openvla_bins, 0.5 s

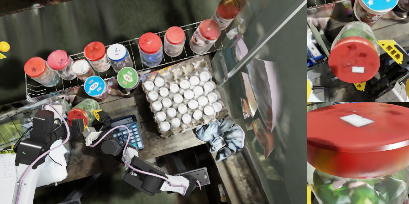R -290 79 1146, -70 -70 14, 61 -69 -39, 91. L -338 77 1002, 18 -31 94, 98 -1 -19, 94. Camera 1235, 0 -5 -100

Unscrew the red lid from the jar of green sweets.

128 128 128 129 128 128 138 128 128 128 128 128 128 255
